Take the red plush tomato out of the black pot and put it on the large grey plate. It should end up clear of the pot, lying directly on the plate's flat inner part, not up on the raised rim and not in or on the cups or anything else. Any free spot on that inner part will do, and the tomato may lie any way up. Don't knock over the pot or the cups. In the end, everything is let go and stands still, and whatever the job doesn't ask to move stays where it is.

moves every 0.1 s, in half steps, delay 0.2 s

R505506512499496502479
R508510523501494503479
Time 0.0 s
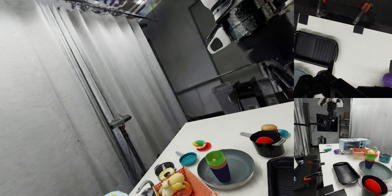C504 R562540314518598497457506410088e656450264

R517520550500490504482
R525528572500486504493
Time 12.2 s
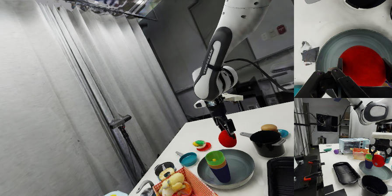C504 R563593416500600501500501400065e605466323

R466584518
R475566516
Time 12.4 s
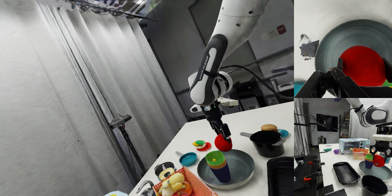C504 R556598417501600501500501400064e601470326

R481556519500504504490
R483546518502504505490
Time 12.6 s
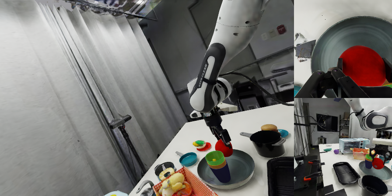C504 R555604417503600499501499400064e598474328

R484542517501504507490
R486538513502506508490
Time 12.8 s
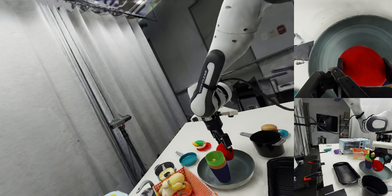C504 R554608418504600499501499400064e597477330

R488534514502506508490
R489524512502504508490
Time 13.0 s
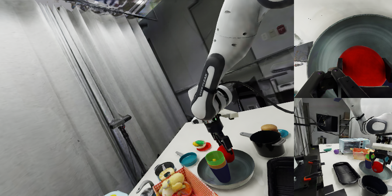C504 R554611418504600499501499400064e596478331

R489520512501504507490
R487520511501504507490
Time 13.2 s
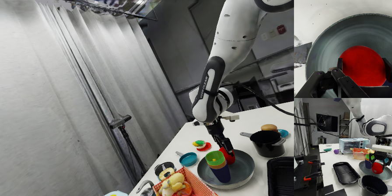C504 R554613418504600499501499400064e595479331

R486520513501504507490
R489524512501504507490
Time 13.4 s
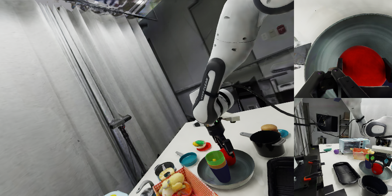C504 R554614418504600499501499400064e595480332

R489520512502504508490
R489516512502504508490
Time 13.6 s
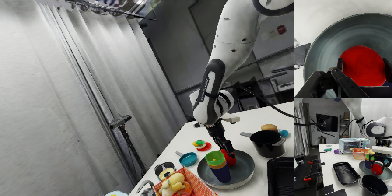C504 R554615418504600499501499400064e595481332

R489510512502504508490
R490506510501504507490
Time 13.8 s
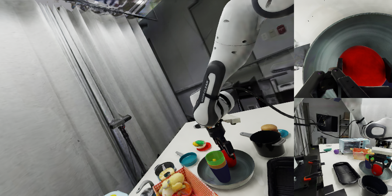C504 R554617418504600499501499400064e594482333

R490504510501504507490
R490504510500504509490
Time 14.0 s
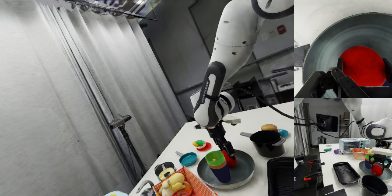C504 R554617418504600500501500400064e594482333

R491504509501504507490
R494504506
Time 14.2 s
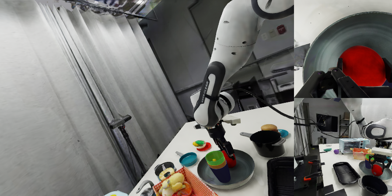C504 R554617418503600500500500400064e594482333

R498502504
hold
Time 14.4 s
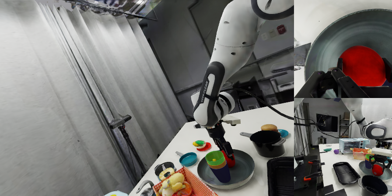C504 R553617419501600500498500400064e595482333

hold
hold
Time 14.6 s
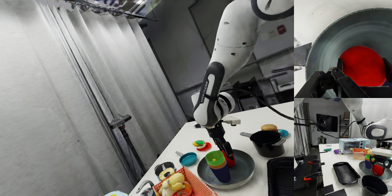C504 R553618420500600500497500400064e595482334

hold
hold
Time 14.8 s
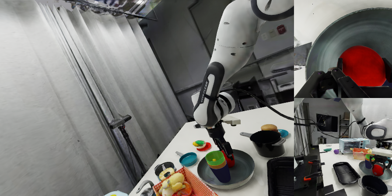C504 R553618420500600500498500400064e595483334

R500500500500500500520
R500500500500500500520
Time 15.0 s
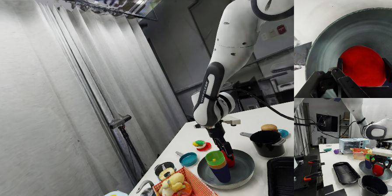C504 R553618420500600500498500400064e595483334

R500500500500500500520
R500500500500500500512
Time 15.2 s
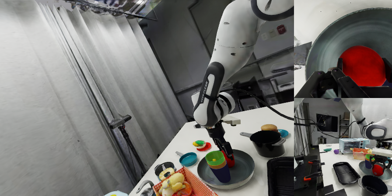C504 R553618420500600500498500400068e595483334

hold
hold
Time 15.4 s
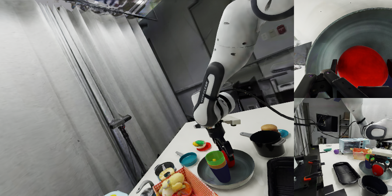C504 R553618420500600500498500400083e595483334

hold
hold
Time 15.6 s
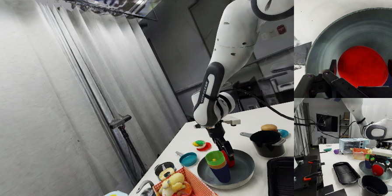C504 R553618420500600500498500400083e595482334

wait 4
R500480500
R500458500
R501422498
R505390496
R508372489
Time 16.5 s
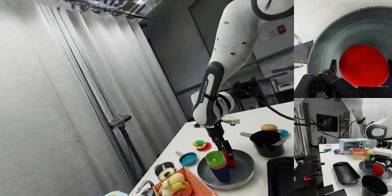C504 R552616421499600501499501400083e595482333

R516366483496500495500
R521402482497500494500
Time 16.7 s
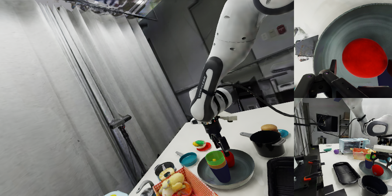C504 R550610422498600501498501400083e596479332

R525442479496500491500
R526476477497500489500
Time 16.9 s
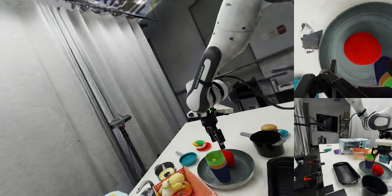C504 R550600422496600501498501400083e598475330

R527494478497500489500
R526496480497500489500
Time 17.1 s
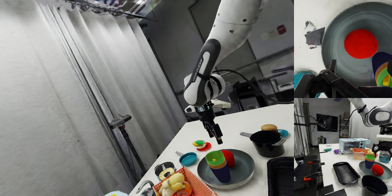C504 R549596422495600501498501400083e600473328

R524494481498500490500
R520492484499500493500
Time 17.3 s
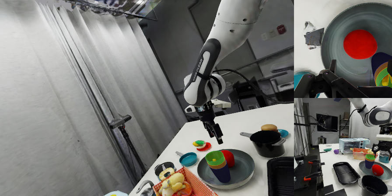C504 R550596422496600500499500400083e600473328

R512490486500502496500
R506490489
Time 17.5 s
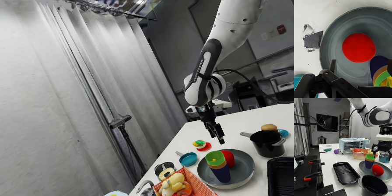C504 R551596421498600500500500400083e600473328

R504492493
R501496498
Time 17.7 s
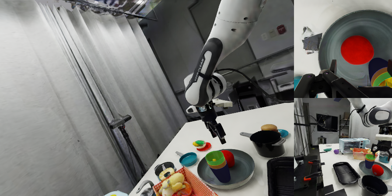C504 R552596420500600500500500400083e600472327

hold
hold
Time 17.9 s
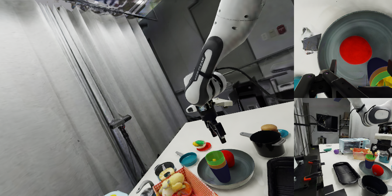C504 R553595419500600500499500400083e600471327

R499504502
R498504504
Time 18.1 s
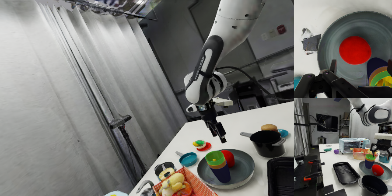C504 R553595419500600500499500400083e600471327

R498502504
R498502504
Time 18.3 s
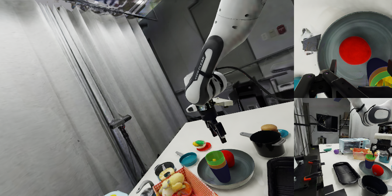C504 R553595419500600500499500400083e600471327

R498502504
R498502504
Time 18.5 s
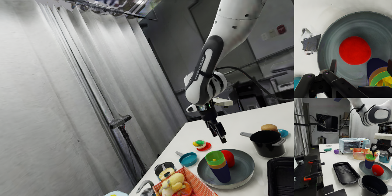C504 R553595419500600500499500400083e600471327

R498502504
R498502504
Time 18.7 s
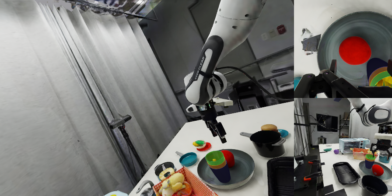C504 R553595419500600500499500400083e600471327

R498502504
R498502504
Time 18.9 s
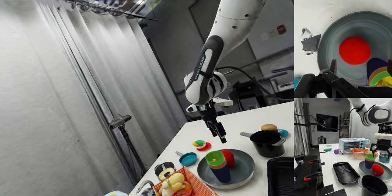C504 R553595419500600500499500400083e600471327

R498502504
R498502504
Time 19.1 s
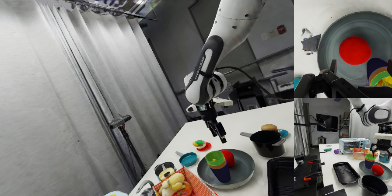C504 R553595419500600500499500400083e600471327

R498502504
R498502504
R498502504
R498502504
R498502504
R498502504
R498502504
R498500504
R498500504
R498500504
done
